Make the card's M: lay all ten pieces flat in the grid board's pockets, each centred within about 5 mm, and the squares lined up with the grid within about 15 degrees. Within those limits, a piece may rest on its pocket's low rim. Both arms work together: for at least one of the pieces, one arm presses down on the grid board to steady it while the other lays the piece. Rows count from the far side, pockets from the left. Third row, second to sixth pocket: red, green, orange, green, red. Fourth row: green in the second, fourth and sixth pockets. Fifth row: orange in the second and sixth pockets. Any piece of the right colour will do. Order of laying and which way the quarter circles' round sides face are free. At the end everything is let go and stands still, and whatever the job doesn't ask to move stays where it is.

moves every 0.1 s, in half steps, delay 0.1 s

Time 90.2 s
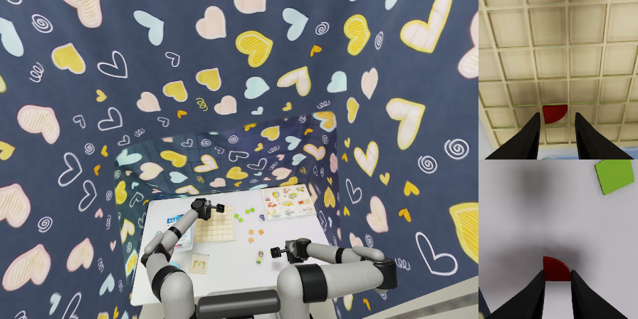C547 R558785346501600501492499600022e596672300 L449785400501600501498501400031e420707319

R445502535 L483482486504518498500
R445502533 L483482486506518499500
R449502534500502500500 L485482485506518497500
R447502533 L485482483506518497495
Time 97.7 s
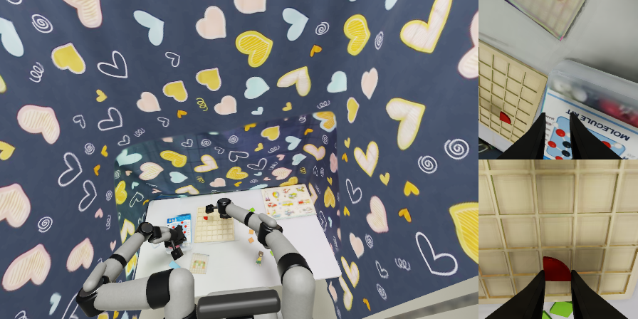C547 R477789404498600504495496600026e526701339 L426775363533593517414537464021e393686286

hold
hold
hold
hold
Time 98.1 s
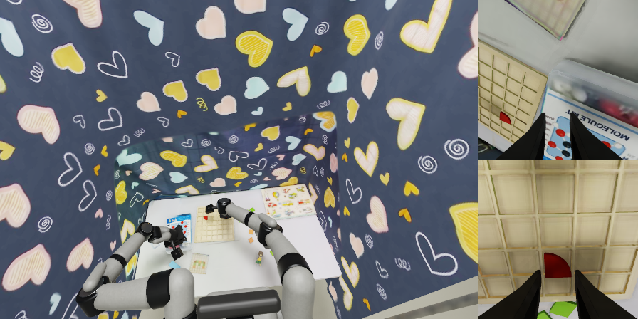C547 R477789404498600504495496600030e527701339 L426775363533593517414537464021e393686286

hold
R500490500
R500478500
R517476508502494496500
R535482513501486494500
R553492517499484492500
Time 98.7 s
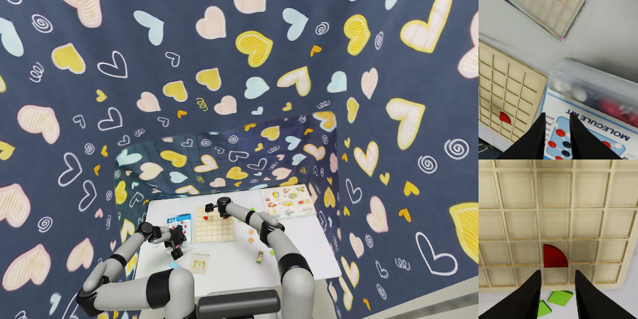C547 R479785405500600505490495599030e530699340 L426775363533593517414537464021e393686286

R561494519501482490500
R557492519503480488505
R555490519503480488505
R554492521501480490506
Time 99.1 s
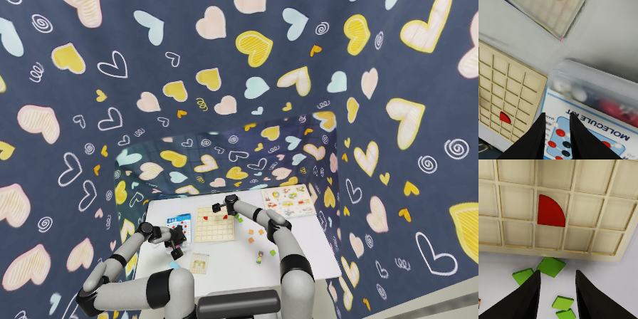C547 R491784408506600506475495597034e536696340 L426775363533593517414537464021e393686286

R554494521501480490500
R559498519501482488500
R559500519501482488500
R561502519501480488500
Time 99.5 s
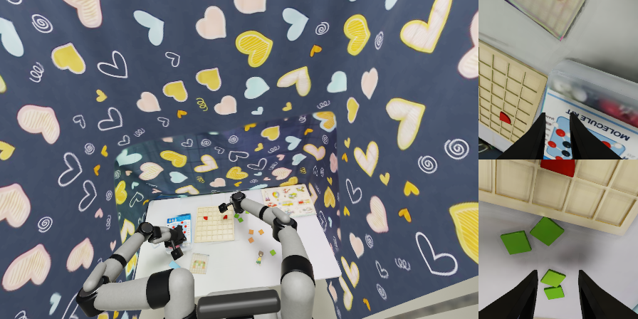C547 R499784411511599508463496593036e540694340 L426775363533593517414537464021e393686286

R563502520501482488500
R559506519501484488500
R551506516503486490500
R539506511503488492500
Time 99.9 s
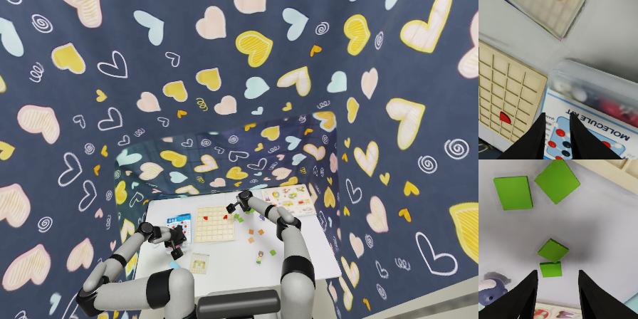C547 R511785414517598511452499587036e543693340 L426775363533593517414537464021e393686286

R531506511501490494500
R523506510501490494500
R519508508501492494500
R512508505500494496500
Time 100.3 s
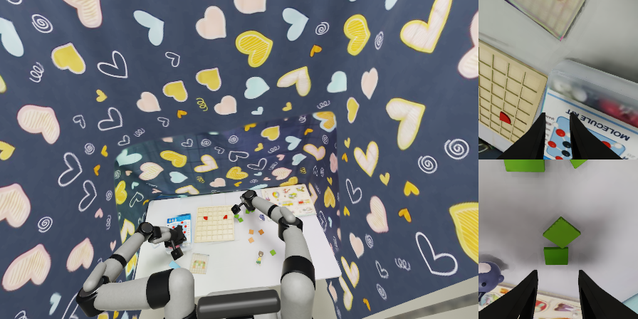C547 R515786416520597512447500585036e544693340 L426775363533593517414537464021e393686286

R510506505
R502508502
R498512500
R496516500
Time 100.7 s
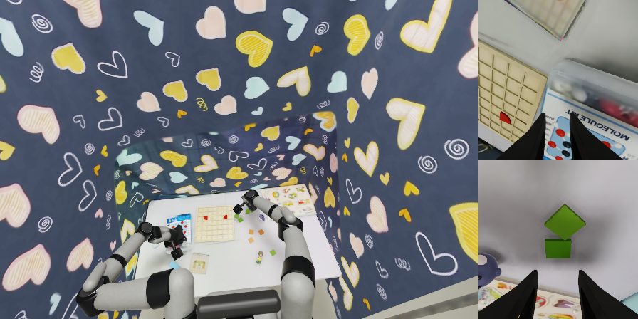C547 R518786417521597513447500584036e544693340 L426775363533593517414537464021e393686286

R492514497
R492508497
R492504499
R492504499
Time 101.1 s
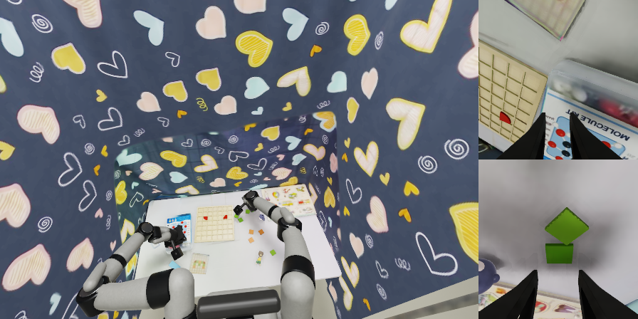C547 R518788417521597513446500584036e543694340 L426775363533593517414537464021e393686286

R492502499
R494502499
hold
hold
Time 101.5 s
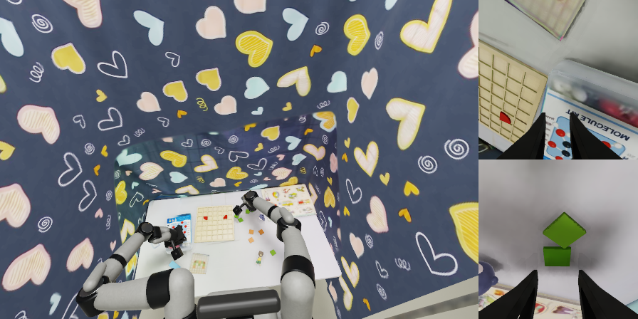C547 R517788417521597513446500584036e543694340 L426775363533593517414537464021e393686286

hold
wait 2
R500510498
R498520496
R497522494
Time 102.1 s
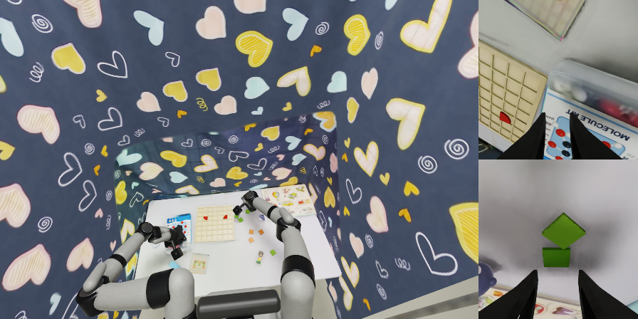C547 R517790417521597513446500584036e542695340 L426775363533593517414537464021e393686286

R496518496
R498508500500502500495
R500502502500502500495
R500502500500500500492
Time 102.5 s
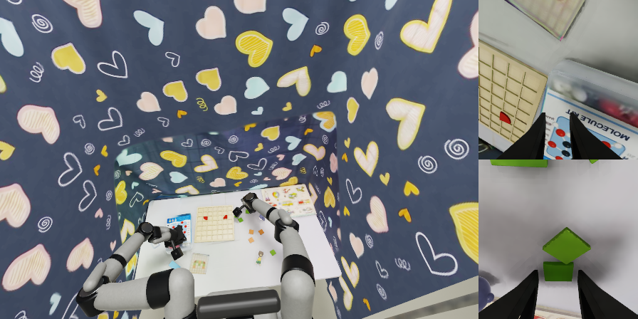C547 R516792416521597513446501584030e541696340 L426775363533593517414537464021e393686286

R500500500500500500492
R500494500500500500492
R502488500500500500492
R490478497502496500492
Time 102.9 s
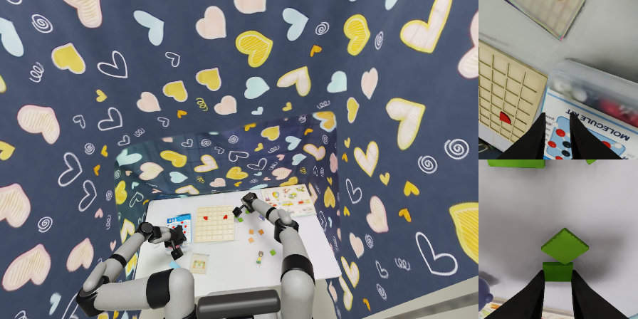C547 R515792416520597513446500584023e541696340 L426775363533593517414537464021e393686286

R482468494502492500495
R469470491500484500495
R461476489502480498506
R453484484500476498500
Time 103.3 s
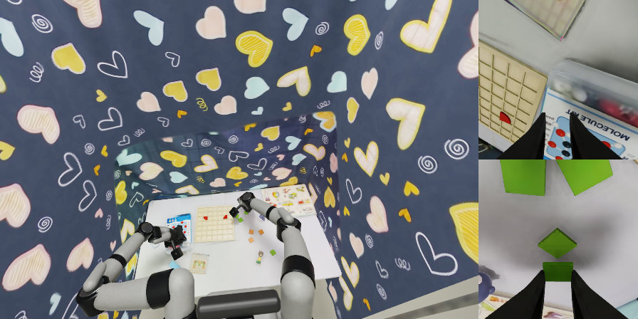C547 R507787414518597516436499577023e542693340 L426775363533593517414537464021e393686286

R447486483500476500500
R447486487502476500500
R439486485504474500500
R433488482502472500500
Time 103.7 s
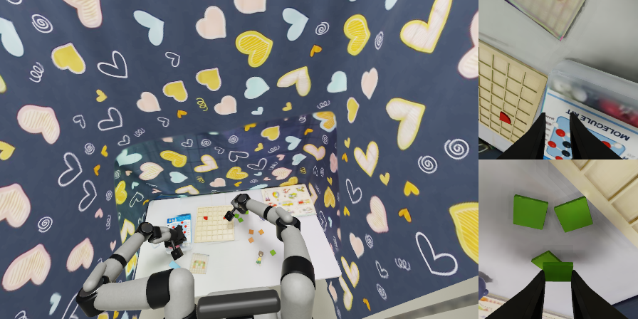C547 R499786411516597519426499567023e541692340 L426775363533593517414537464021e393686286

R435488482502474500500
R439490485502474500500
R437492482502474500500
R437494482502474500500
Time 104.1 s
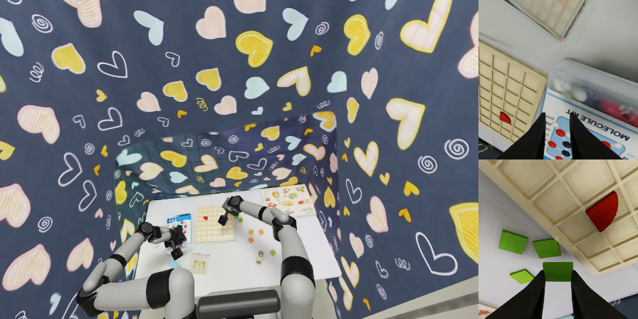C547 R487784407512597521415499553023e537692340 L426775363533593517414537464021e393686286

R437494484504474500500
R439496485504474500500
R443498485502476500500
R443500483502476500500
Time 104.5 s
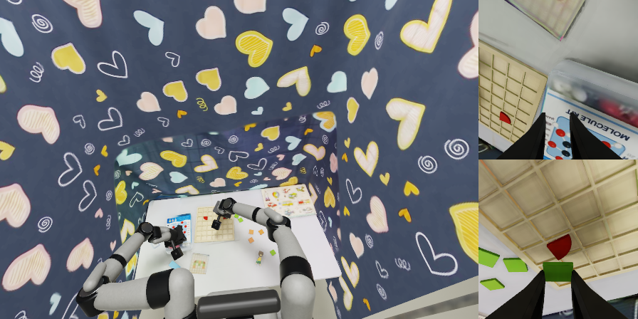C547 R475784404508596525407498537023e532692340 L426775363533593517414537464021e393686286

R441500483502476500500
R437502480500474500500
R438504478500474500500
R437504480502476502500
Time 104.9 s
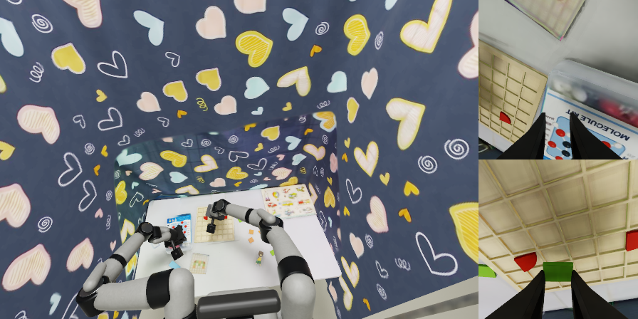C547 R464784401504596527402499520023e525693339 L426775363533593517414537464021e393686286

R437504480502476502500
R443506481500478500500
R449506484500480500500
R457506486500484502500
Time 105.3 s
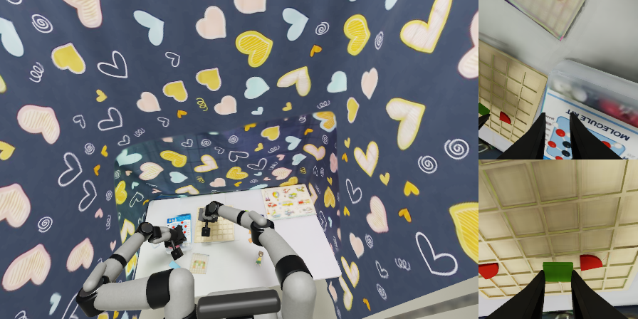C547 R452785398499596528400498503023e516694337 L426775363533593517414537464021e393686286

R465506487500488502500
R475506490500490500500
R479506492500492500500
R480504494500494502500
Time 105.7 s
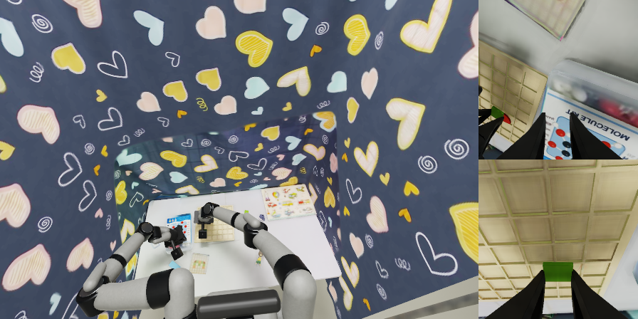C547 R448787396497596529400498497023e512695336 L426775363533593517414537464021e393686286

R485504493500494502500
R492502495
R496506498
R498508500
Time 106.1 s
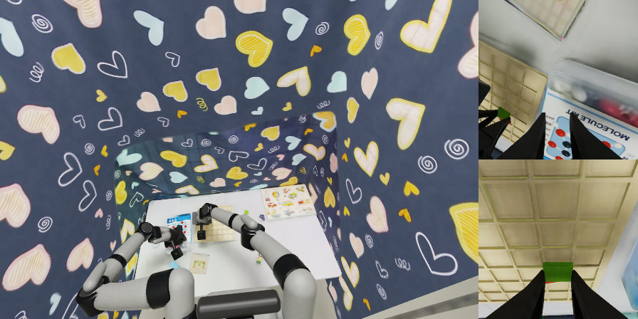C547 R446787396496596529400498494023e509695335 L426775363533593517414537464021e393686286

R498512498
R498510498
R498504498
hold
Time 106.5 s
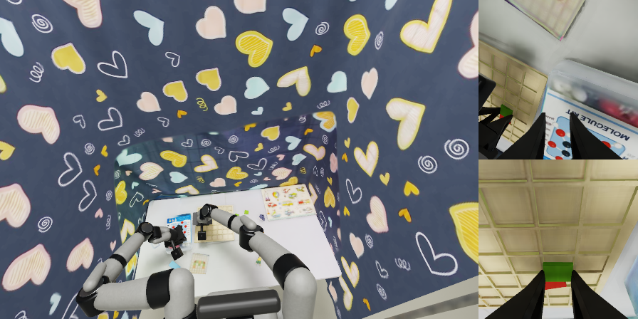C547 R447789396496596528400498494023e508696334 L426775363533593517414537464021e393686286

hold
hold
R498498500500500500514
R498500500500500500509
hold
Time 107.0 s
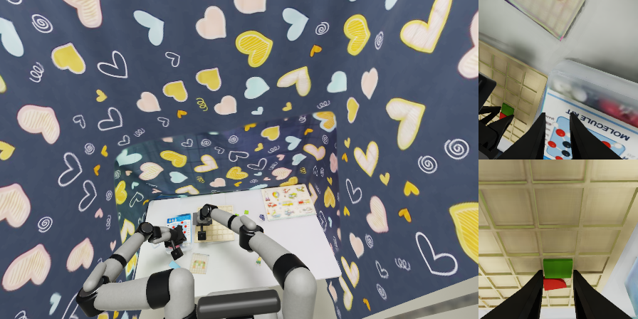C547 R446789396496596528400498494032e508696334 L426775363533593517414537464021e393686286

hold
hold
hold
R502490500
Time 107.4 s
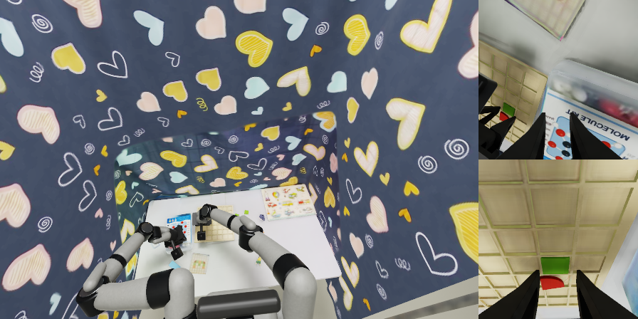C547 R446789396496596528400498494032e508696334 L426775363533593517414537464021e393686286

R500478500
R522476502498502500500
R546480504498506498500
R572492504496510496500
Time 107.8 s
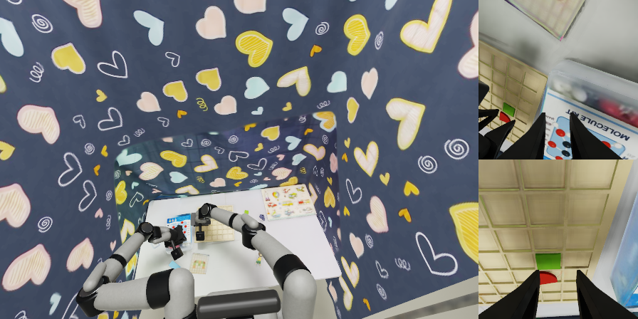C547 R447785393494597525400496494032e514694336 L426775363533593517414537464021e393686286

R578494505494510495500
R574494502494510497500
R570494498496510498500
R569496496494510497504
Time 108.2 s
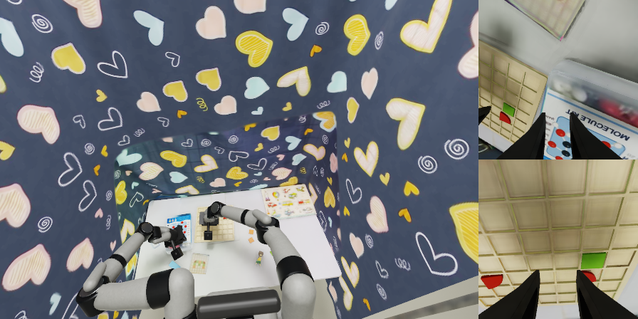C547 R459784391496598522400496499032e526692339 L426775363533593517414537464021e393686286

R571496496494508497500
R570496498494508497505
R571498494494510497500
R569498494494510499500
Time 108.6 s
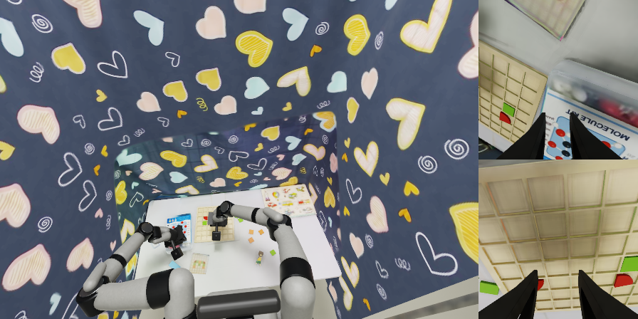C547 R471784389498599517400497504037e537689340 L426775363533593517414537464021e393686286

R569498494494508499500
R567498494494508499500
R565498494492508499500
R563498491492508499500
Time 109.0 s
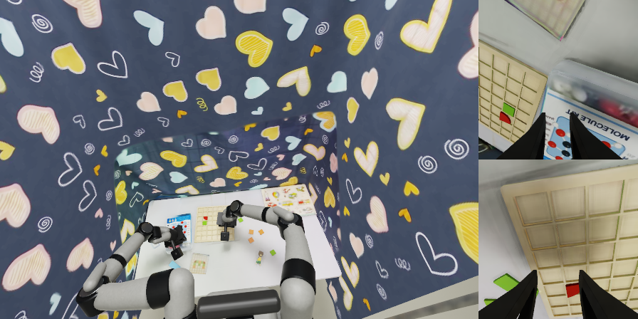C547 R484784387499599512401498510037e547686339 L426775363533593517414537464021e393686286

R565498492494508499500
R565500488494508499500
R565502490492508499500
R565502490492508499500
